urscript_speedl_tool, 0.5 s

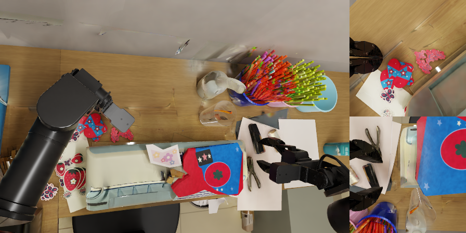R 550 693 -9, -8 97 24, -5 -25 97, 60. L -7 807 138, 0 100 1, -61 1 -79, 0. Camera 842, 32 94 13, 95 -32 0

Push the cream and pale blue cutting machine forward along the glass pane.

speedl(in_tool([0.000, 0.000, 0.000, 0.00, 0.00, 0.00]), a=5) # right
rq_move(109) # right
speedl(in_tool([-0.023, 0.003, -0.050, 0.00, 0.00, 0.00]), a=5) # left
rq_move(255) # left
